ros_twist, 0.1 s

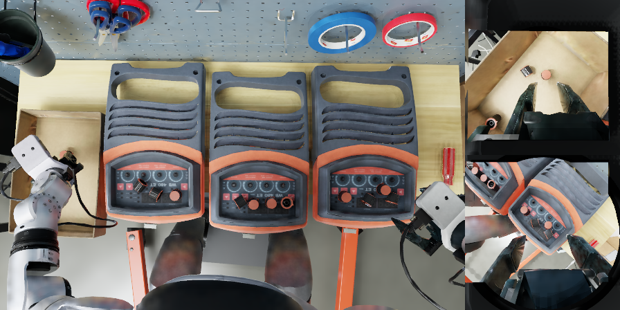R 142 -298 158, 36 39 -85, 73 -69 -1, 69. L 208 369 56, 38 30 -87, 63 -78 0, 34. Camera 153 0 855, 10 2 -99, 3 -100 -2

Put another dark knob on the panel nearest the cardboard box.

right_twist: {linear: {x: 0.000, y: 0.000, z: 0.000}, angular: {x: 0.00, y: 0.00, z: 0.00}}
right_gripper: {position: 0.070}
left_twist: {linear: {x: 0.003, y: 0.006, z: -0.016}, angular: {x: 0.00, y: 0.00, z: 0.00}}
left_gripper: {position: 0.034}
